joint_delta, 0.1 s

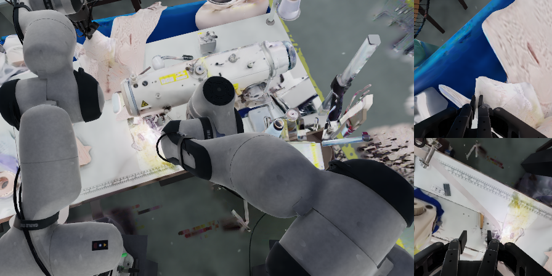R joints -60 -16 107 -142 40 159 148, 398 52 152, 20 19 -96, -70 71 -1, 40. L joints 7 65 7 -50 -7 114 37, 775 455 70, 0 0 -100, -40 -91 1, 9. Camera -45 12 1139, 37 -1 -93, 3 -100 2

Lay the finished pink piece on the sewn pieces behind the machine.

R338417712537681555456499 L500500500500500500499491
